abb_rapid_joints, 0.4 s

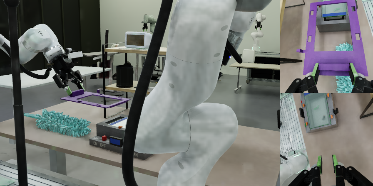R joints 39 -20 -36 -127 12 99 -71, 406 -319 226, -23 37 -90, 94 -17 -31, 29. L joints -45 -30 37 -149 -26 127 101, 388 234 162, -4 -61 -79, -100 6 0, 71. Camera -639 -652 458, 85 47 -22, 49 -87 0
T_ROB_R: MoveAbsJ [39.3,-20.2,-35.7,-127.3,11.6,98.9,-71.1], vmax, fine, tool0;
T_ROB_R: g_MoveTo 29.2;
T_ROB_L: MoveAbsJ [-44.9,-30.0,36.7,-149.1,-26.2,127.5,101.2], vmax, fine, tool0;
T_ROB_L: g_MoveTo 70.6;

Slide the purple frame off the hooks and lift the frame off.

T_ROB_R: MoveAbsJ [37.0,-20.5,-37.1,-129.2,15.9,99.4,-65.2], vmax, fine, tool0;
T_ROB_R: g_MoveTo 30.3;
T_ROB_L: MoveAbsJ [-41.3,-30.8,41.4,-147.2,-22.4,121.8,105.2], vmax, fine, tool0;
T_ROB_L: g_MoveTo 30.8;
